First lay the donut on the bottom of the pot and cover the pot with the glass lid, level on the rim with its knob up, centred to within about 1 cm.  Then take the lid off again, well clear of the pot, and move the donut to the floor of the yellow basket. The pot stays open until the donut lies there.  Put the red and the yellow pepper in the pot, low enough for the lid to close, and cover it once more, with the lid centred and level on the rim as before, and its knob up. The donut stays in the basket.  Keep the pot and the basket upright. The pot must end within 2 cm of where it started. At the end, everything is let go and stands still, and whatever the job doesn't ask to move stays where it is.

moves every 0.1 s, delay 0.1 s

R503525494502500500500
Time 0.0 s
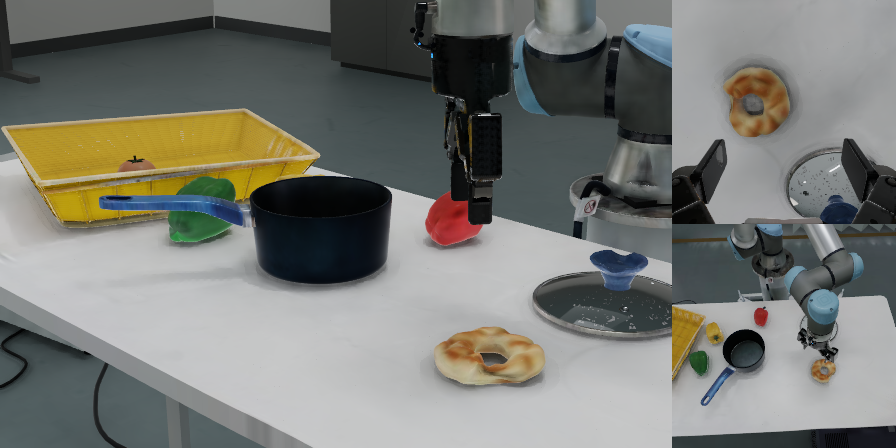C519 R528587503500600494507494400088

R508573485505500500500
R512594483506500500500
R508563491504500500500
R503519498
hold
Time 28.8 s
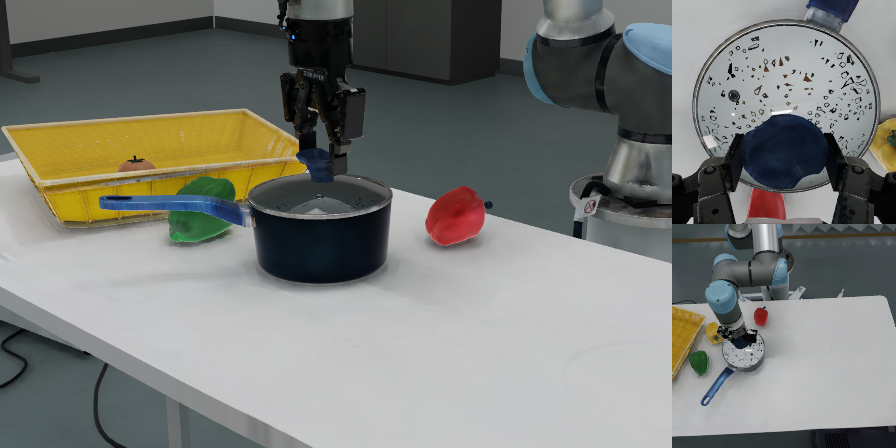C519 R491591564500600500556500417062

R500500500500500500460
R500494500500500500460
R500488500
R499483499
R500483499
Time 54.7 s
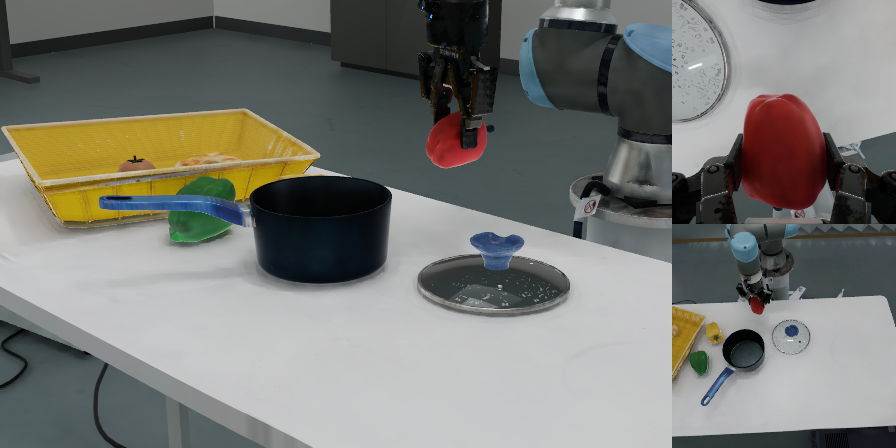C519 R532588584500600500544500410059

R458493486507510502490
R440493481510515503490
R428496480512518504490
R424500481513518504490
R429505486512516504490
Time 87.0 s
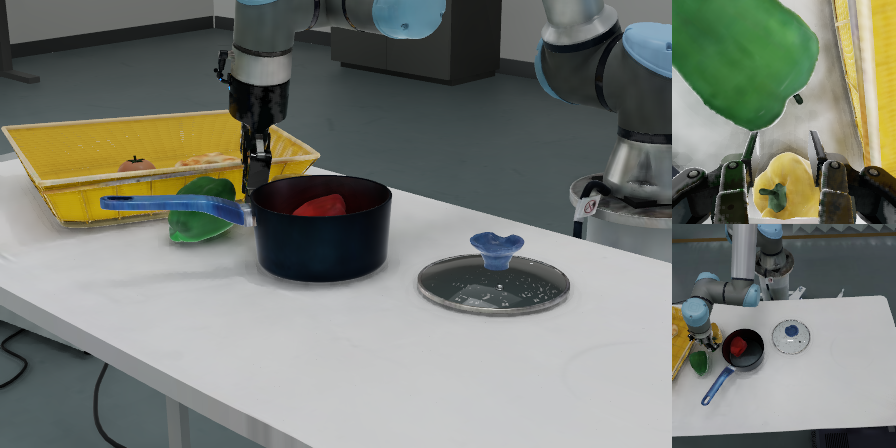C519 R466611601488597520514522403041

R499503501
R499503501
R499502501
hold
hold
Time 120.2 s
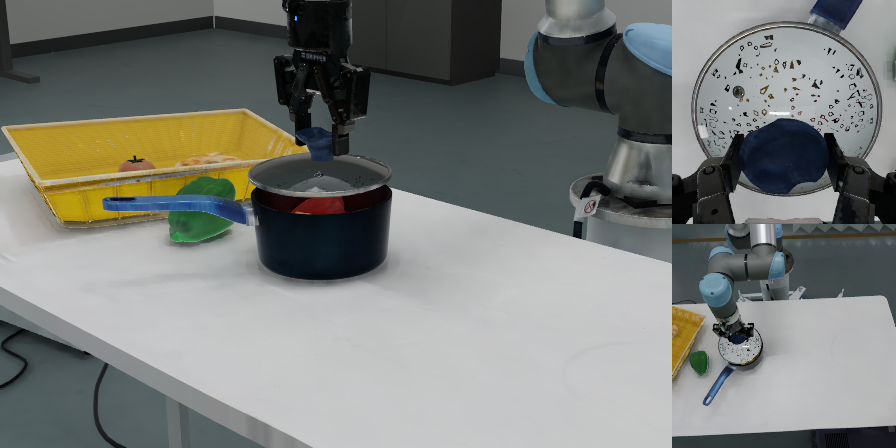C519 R491586567500600500567500426063

R501506500
R501505500
R501505500
R501504500
R501504500
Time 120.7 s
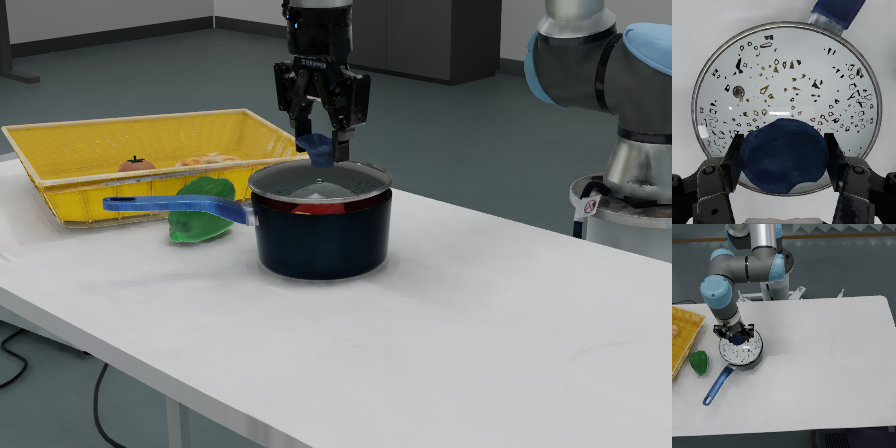C519 R491588567500600500567500426063

R501504500
R501504500
R501504500
R500503499
R500504499
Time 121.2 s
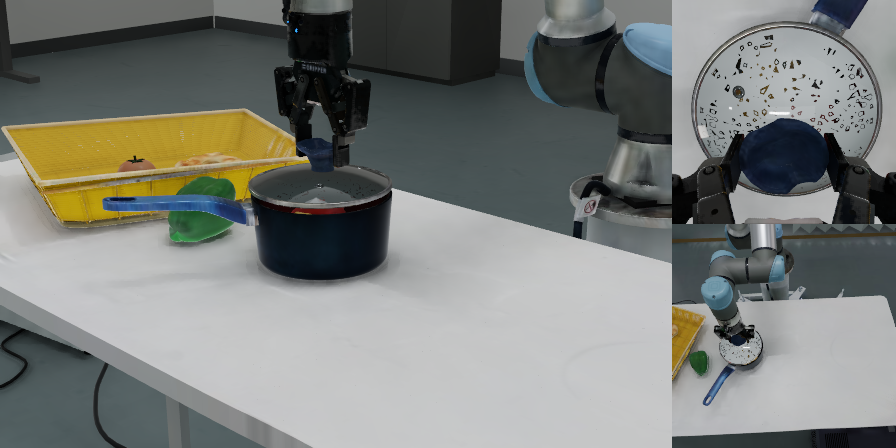C519 R491589567500600500567500426063

R500504500
R501503500
R501504500
R501504500
R501503500
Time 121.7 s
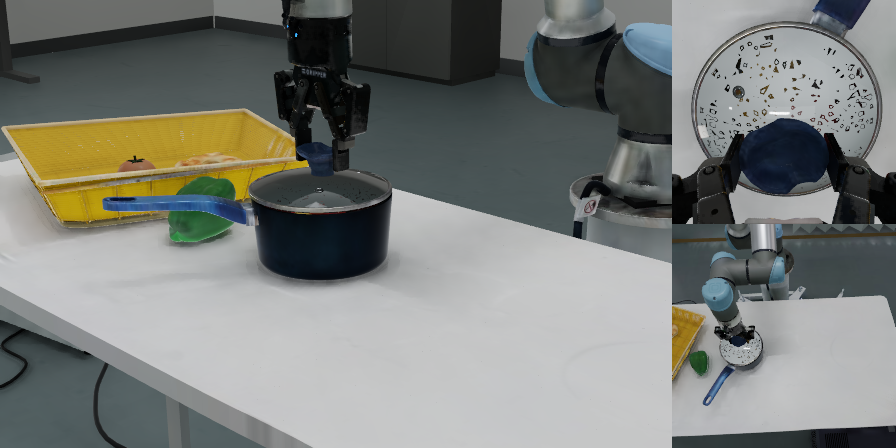C519 R491591567500600500567500426063

hold
hold
hold
hold
R500500500500500500524
R500500500500500500524
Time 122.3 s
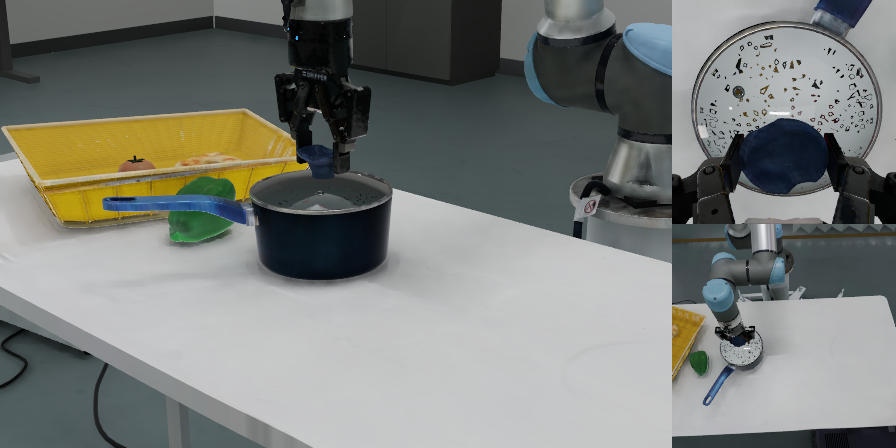C519 R491591567500600500567500426063

R500500500500500500524
R500500500500500500516
hold
hold
hold
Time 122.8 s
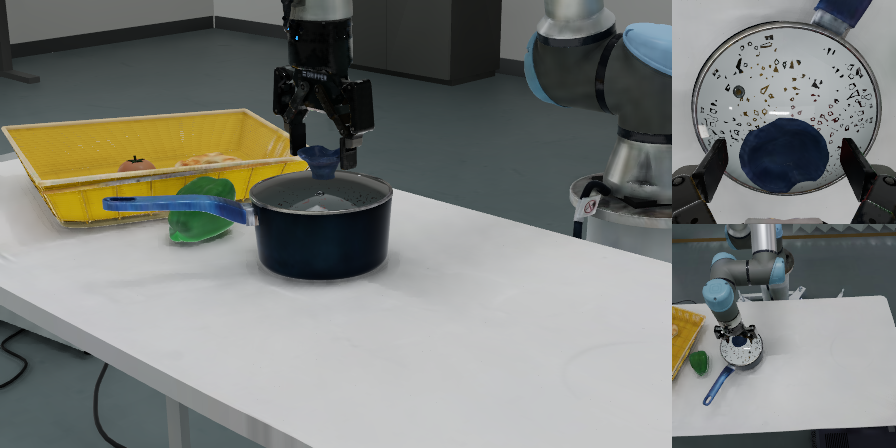C519 R491591567500600500567500426087

R499484499
R499456499
R500443500
R501462500
R501488500
hold
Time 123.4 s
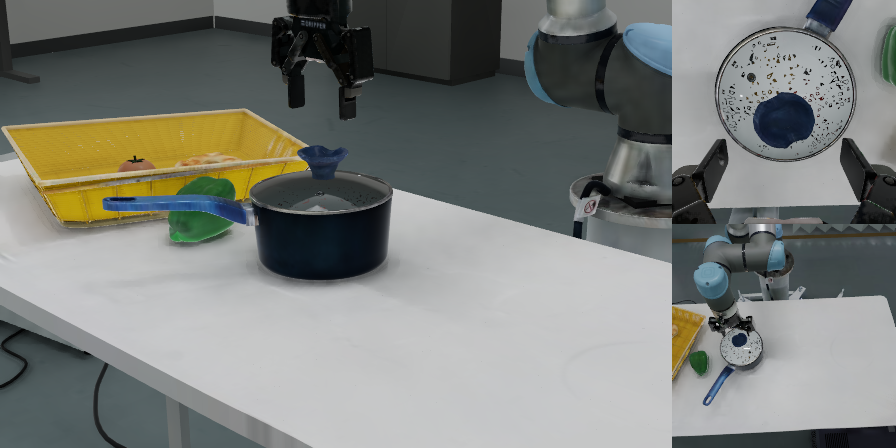C519 R491576567500600500567500426087

hold
hold
hold
hold
hold
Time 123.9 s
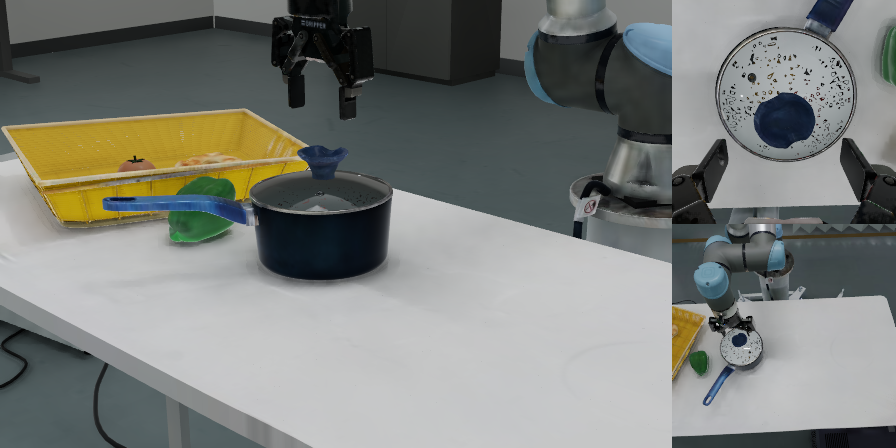C519 R491576567500600500567500426087

hold
hold
hold
hold
hold
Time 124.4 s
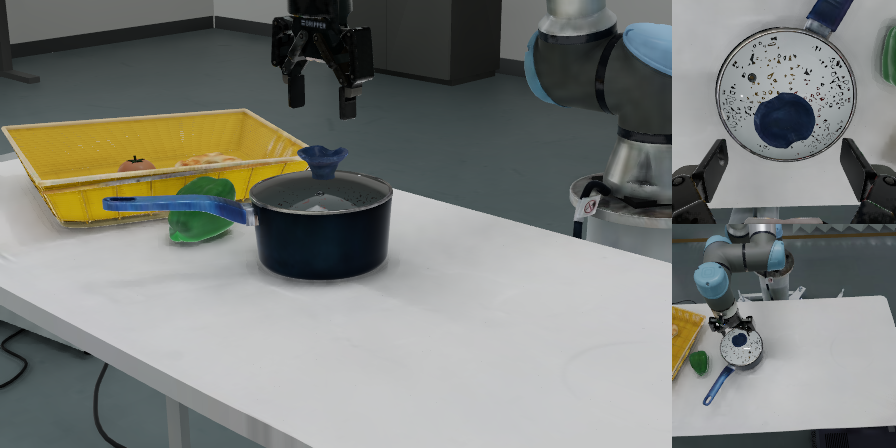C519 R491576567500600500567500426087

hold
hold
hold
hold
hold
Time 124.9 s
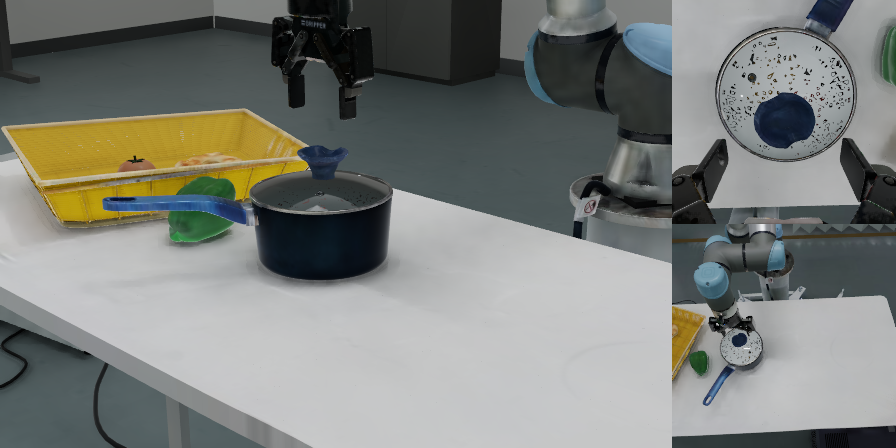C519 R491576567500600500567500426087

done
